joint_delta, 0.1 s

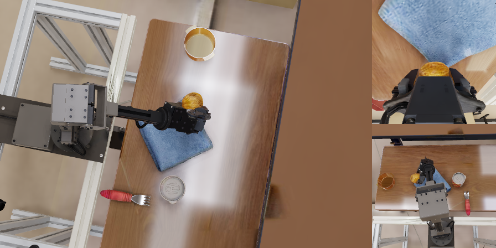R joints 9 11 32 31 48 78, 273 106 54, -1 37 -93, -100 1 1, 49. Camera 291 -103 1170, -2 15 -99, 99 16 0

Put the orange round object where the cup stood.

R550480520518509479496
